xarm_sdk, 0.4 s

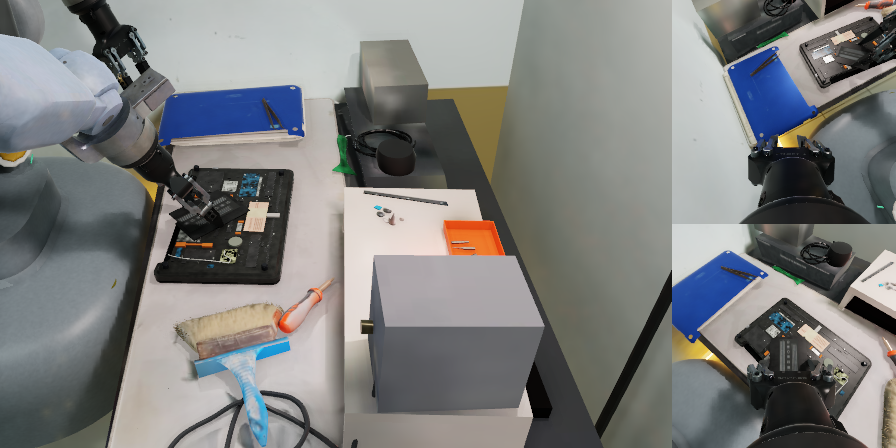R 288 -41 28, 37 30 -88, 62 -79 0, 80. L 165 248 82, 36 -6 -93, -46 -88 -12, 40. Camera 434 -839 656, 5 77 -64, 100 -7 0
right.set_servo_cartesian([287.7, -41.1, 28.0, -179.8, -28.4, 38.1])
right.set_gripper_position(655)
left.set_servo_cartesian([164.8, 248.0, 81.9, -172.4, -20.1, -30.3])
left.set_gripper_position(328)

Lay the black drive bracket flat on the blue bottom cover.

right.set_servo_cartesian([285.3, -44.2, 53.0, -180.3, -27.8, 38.4])
right.set_gripper_position(512)
left.set_servo_cartesian([165.0, 247.9, 81.9, -172.4, -20.1, -30.3])
left.set_gripper_position(329)
